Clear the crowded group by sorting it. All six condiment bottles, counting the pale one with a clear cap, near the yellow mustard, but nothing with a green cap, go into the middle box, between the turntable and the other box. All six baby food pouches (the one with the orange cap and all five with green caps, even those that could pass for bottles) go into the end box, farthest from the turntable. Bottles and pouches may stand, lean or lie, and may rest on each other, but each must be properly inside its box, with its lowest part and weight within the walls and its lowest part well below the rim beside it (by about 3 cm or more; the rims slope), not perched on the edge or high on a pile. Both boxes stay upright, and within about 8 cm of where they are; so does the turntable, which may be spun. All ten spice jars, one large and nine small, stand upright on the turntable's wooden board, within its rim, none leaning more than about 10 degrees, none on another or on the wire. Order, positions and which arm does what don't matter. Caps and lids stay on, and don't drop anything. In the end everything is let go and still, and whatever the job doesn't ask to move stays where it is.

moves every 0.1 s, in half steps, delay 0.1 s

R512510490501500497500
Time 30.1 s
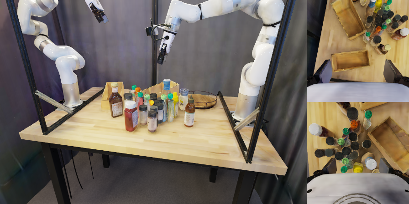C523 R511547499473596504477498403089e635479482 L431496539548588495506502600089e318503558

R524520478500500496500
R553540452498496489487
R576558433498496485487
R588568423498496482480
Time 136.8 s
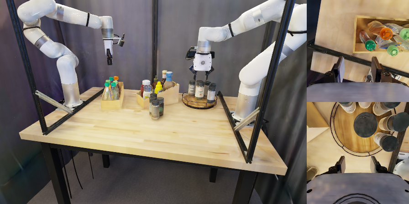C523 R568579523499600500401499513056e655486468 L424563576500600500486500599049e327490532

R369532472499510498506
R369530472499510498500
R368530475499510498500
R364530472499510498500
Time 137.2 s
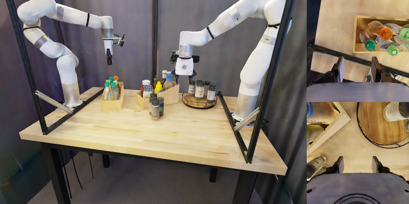C523 R544584519499600500402499522061e636480479 L424563576500600500486500599049e327490532

R363530471499510498500
R363530471500510500500
R372528474498510501505
R385526476497508499506
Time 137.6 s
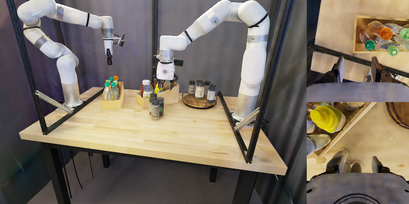C523 R517590514500600500405500531062e613482491 L424563576500600500486500599049e327490532

R419518485500506500505
R449512490
R479504497
R493502500
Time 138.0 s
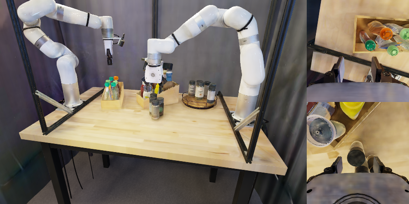C523 R502593511500600500406500534067e600487496 L424563576500600500486500599049e327490532

hold
hold
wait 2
R503510501
R503522501499502498500
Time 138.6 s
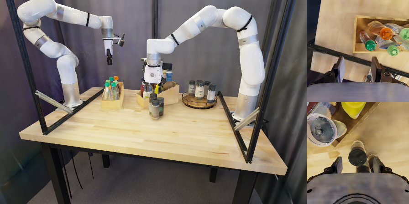C523 R501594511499600500406499534067e599488496 L424563576500600500486500599049e327490532

R504528500
R502528499
R500520500
R500516500
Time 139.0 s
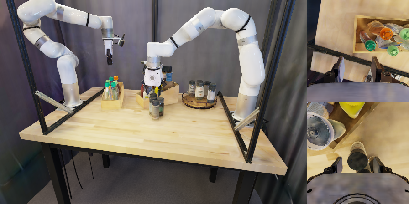C523 R502598511500600500406500535067e598489497 L424563576500600500486500599049e327490532

R500508500500500500460
R502504499500500500460
R500502500500500500460
R500502500500500500460
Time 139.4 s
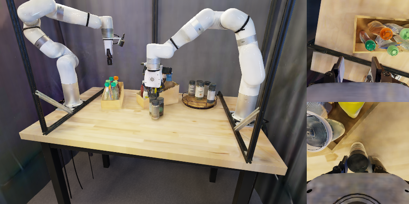C523 R502600511500600500406500535043e597489497 L424563576500600500486500599049e327490532

R502500499500500500460
R502500499500500500460
R497482499
R493462500
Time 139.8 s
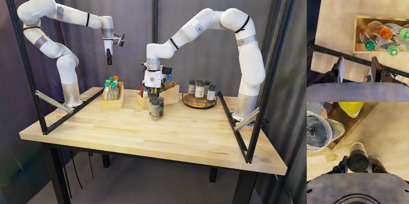C523 R502600511501600500406501535043e597489497 L424563576500600500486500599049e327490532

R487430501
R489410502
R489400502
R491400501
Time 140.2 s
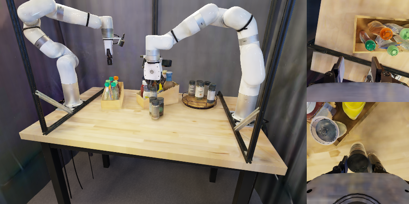C523 R502586511502600499406502535043e600487495 L424563576500600500486500599049e327490532

R493402500
R493402500
R509414506500504504490
R521424515500508504490
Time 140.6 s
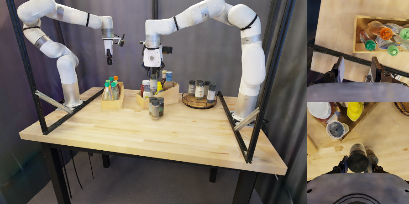C523 R502567511501600499407501535043e605485493 L424563576500600500486500599049e327490532

R563448540501520502490
R592468560501528502490
R612488571502534499490
R613500570500536500490
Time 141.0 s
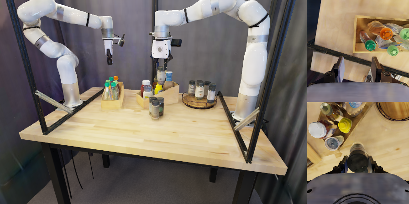C523 R516558520500600500413500550043e617481489 L424563576500600500486500599049e327490532

R614506572500536500490
R615508574500538500490
R613508570500536500490
R613510570500536500490
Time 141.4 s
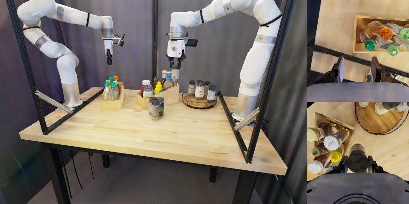C523 R539560535500600499429501571043e631479484 L424563576500600500486500599049e327490532

R602508563501534502490
R593508557500530500490
R565504539500520500490
R539502525500514500490
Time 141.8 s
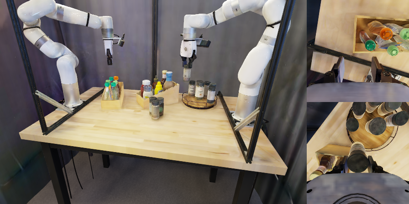C523 R559562547500600500447500585043e639480479 L424563576500600500486500599049e327490532

R516500511
R505500504
hold
hold
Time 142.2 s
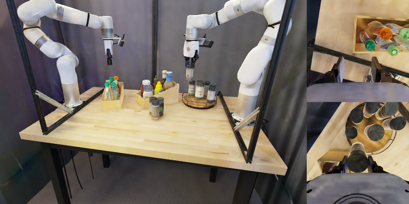C523 R562562549500600500451501587043e640480478 L424563576500600500486500599049e327490532

R502518496
R506536494
R509568492
R506588494
R507602493
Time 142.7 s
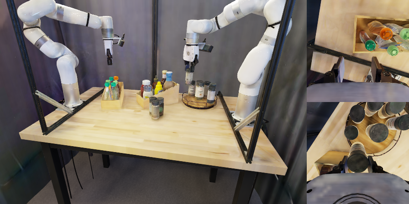C523 R562573549499600501451499587043e638480479 L424563576500600500486500599049e327490532

R505602497
R503580498
R503560498
R499536503
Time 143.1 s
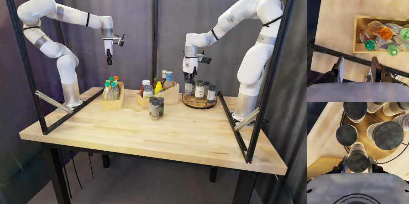C523 R562588549500600500451500587043e634479483 L424563576500600500486500599049e327490532

R499524503
R499510503501500502514
R501504502501500502514
R503502501500500500512
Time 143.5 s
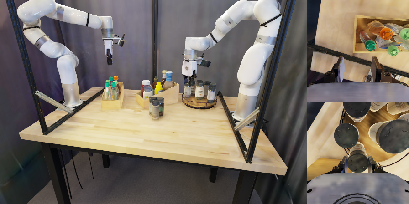C523 R562593549499600500451499587051e632479485 L424563576500600500486500599049e327490532

hold
hold
hold
R499480503
R496460505
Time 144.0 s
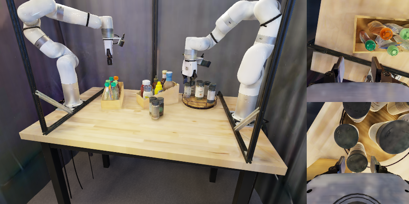C523 R562592549500600500451500587055e632479485 L424563576500600500486500599049e327490532

R489434505502496503500
R489420498501494502500
R461440472501470502500
R436466448501446502500
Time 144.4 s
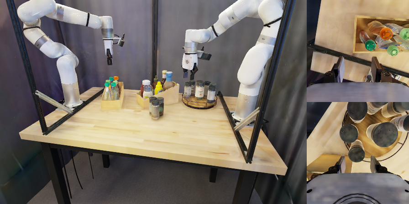C523 R560580548500600500445500584055e635479482 L424563576500600500486500599049e327490532

R419500424500428500500
R403516417500418500500
R401530411499414498506
R398532413500414500506
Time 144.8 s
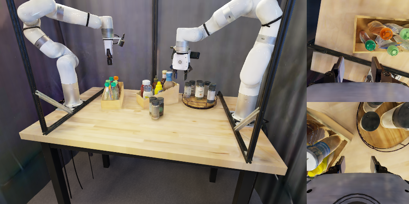C523 R543580533500600500409500541056e631479484 L424563576500600500486500599049e327490532

R400534414500416500507
R399534412501414497500
R398534413501416497500
R394534411500416500500
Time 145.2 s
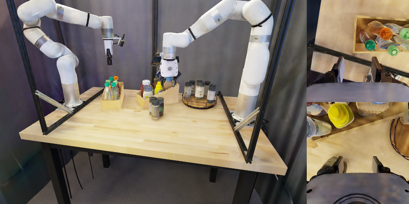C523 R522586516500600501403500477063e617481489 L424563576500600500486500599049e327490532

R404532419498422501500
R412530425497430499500
R439520449500452500500
R461514465500472500500
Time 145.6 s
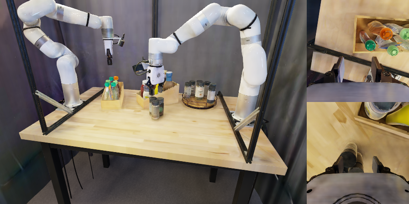C523 R502593499500600500432500427063e602486492 L424563576500600500486500599049e327490532

R481504486500488500500
R494502494
hold
hold
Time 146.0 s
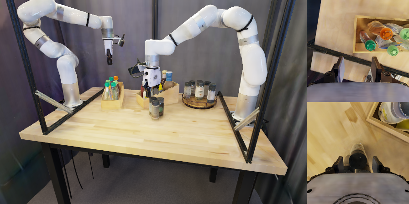C523 R500594498500600500435500424063e598488492 L424563576500600500486500599049e327490532

hold
R502510499
R502520499
R503528498
R502528499
R502522499
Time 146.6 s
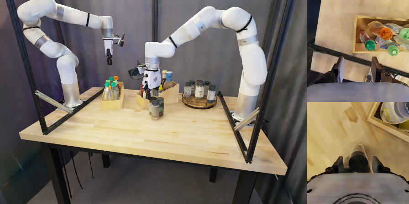C523 R500597497500600501436500423063e597488493 L424563576500600500486500599049e327490532

R502516499
R500508500499500498460
R500504500499500498460
R500500500498500501460
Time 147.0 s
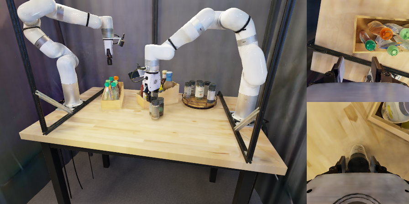C523 R500600497500600500436501423048e596489493 L424563576500600500486500599049e327490532

R500500500498500501460
R500500500500502500460
R500500500500500500460
hold
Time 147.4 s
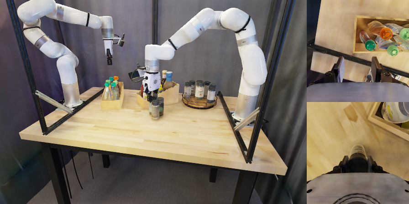C523 R500600497500600500436500424042e596489493 L424563576500600500486500599049e327490532

hold
hold
R497480499
R492460498
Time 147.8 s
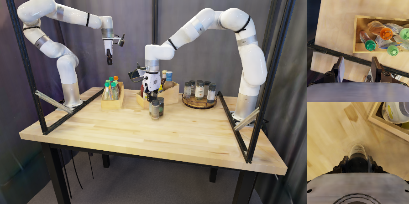C523 R500600497501600500436500423042e596489493 L424563576500600500486500599049e327490532

R486428500
R488408500
R488398500
R491400501
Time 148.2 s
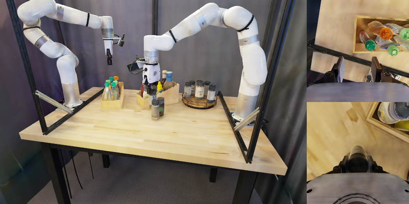C523 R499586497502600499436501423042e600487492 L424563576500600500486500599049e327490532

R494400502
R494400502
R509410504500498504490
R526422507500494504490
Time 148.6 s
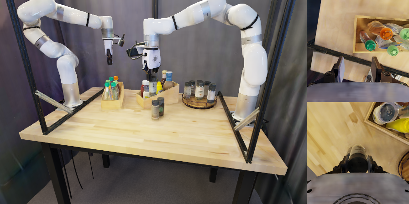C523 R500567497501600499436500423042e605485490 L424563576500600500486500599049e327490532

R569448520501482502490
R605468531501470502490
R628488537502468499490
R631500538502468499490
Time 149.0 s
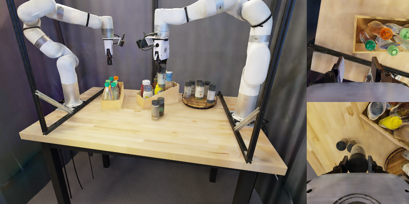C523 R515557502500600499451499413042e620481486 L424563576500600500486500599049e327490532

R632508540500468500490
R633508541500468500490
R632508540500468500490
R629508539501468502490
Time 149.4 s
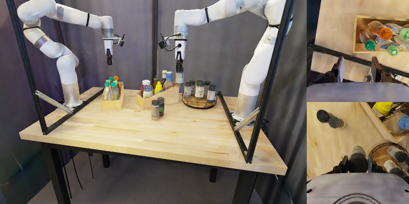C523 R542559510501600500478500403042e643481478 L424563576500600500486500599049e327490532

R629508539501468502490
R631510538500468500490
R619508534498470501490
R606508530499474503490
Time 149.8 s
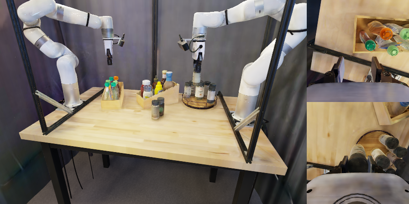C523 R572561519501600500508500400042e664488470 L424563576500600500486500599049e327490532

R576506518499484503490
R548504508499492503490
R521502503
R506500501
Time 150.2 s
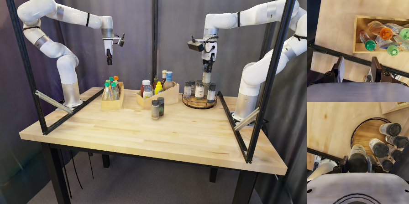C523 R583562521500600501517501401042e674494466 L424563576500600500486500599049e327490532

hold
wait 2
R505518497497500499490
R511536495
R513568494
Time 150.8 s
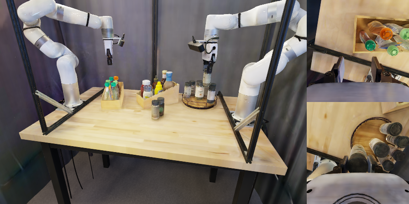C523 R584565521500600500517500401042e675495466 L424563576500600500486500599049e327490532

R510588494
R509600492
R504600495
R504582495
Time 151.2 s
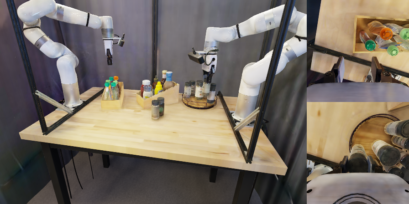C523 R584583522499600501517501401042e674494466 L424563576500600500486500599049e327490532

R504562495
R498536501
R498524501
R498512501500500500514
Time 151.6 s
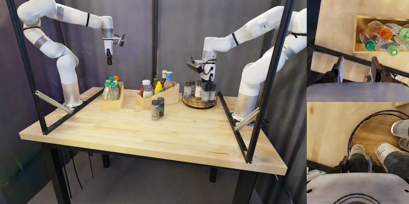C523 R584592521500600500517500401042e670491468 L424563576500600500486500599049e327490532

R502506499500500500514
R502502499500500500513
R502500499500500500505
hold
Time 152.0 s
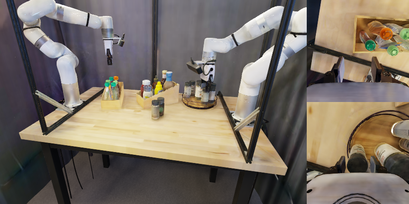C523 R584593521500600500517500401054e669491468 L424563576500600500486500599049e327490532

hold
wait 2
R497484502
R493464504
R488438503
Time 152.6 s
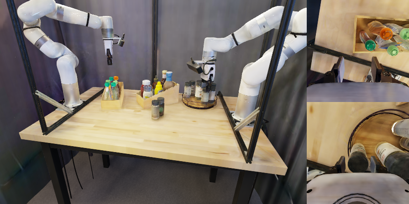C523 R584591521501600499517499401055e670491468 L424563576500600500486500599049e327490532

R490424499
R465438486501492502500
R441460471501488502500
R417492455502482499500
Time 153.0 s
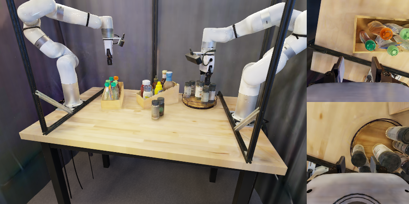C523 R579579519500600499520499402055e670492470 L424563576500600500486500599049e327490532

R397508449502478499500
R392522445501478497500
R389528448501478497500
R389532448501476497500
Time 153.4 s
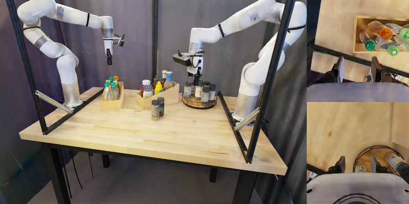C523 R558580509499600500533500406055e656484478 L424563576500600500486500599049e327490532

R387530446501478497500
R387530446501478497500
R384530444499478498500
R384530444499478498505
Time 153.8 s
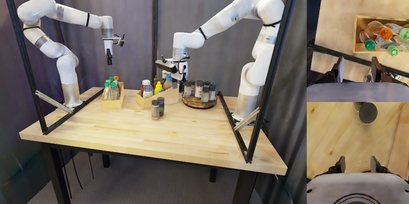C523 R534586498500600500548500412055e632480484 L424563576500600500486500599049e327490532

R382530445500478500505
R394528449500480500500
R406524456500484500500
R435516468500488500500
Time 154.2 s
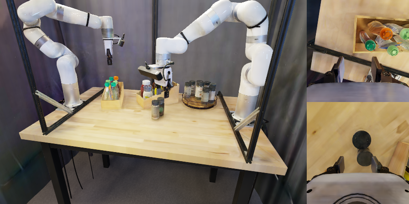C523 R512591488500600500560500420059e610482485 L424563576500600500486500599049e327490532

R460512478499492498500
R482506490
R492502495
hold
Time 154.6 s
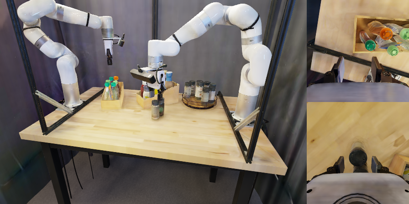C523 R505593484501600500564499423059e602486486 L424563576500600500486500599049e327490532

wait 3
R501512497
R502524496501500502500
R503530498
R503530498
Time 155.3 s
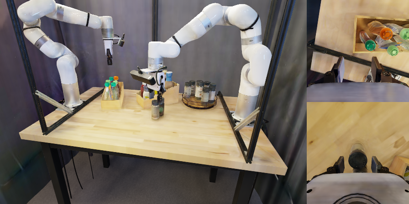C523 R504597484500600501564500423059e601486486 L424563576500600500486500599049e327490532

R500522500
R500516500
R500508500498500501460
R500504500498500501460
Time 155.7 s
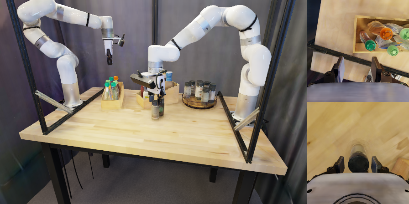C523 R504600483500600500564500423054e599487486 L424563576500600500486500599049e327490532

R501502502500500500460
R500500500500500500460
R500500500500500500460
R500500500500500500460
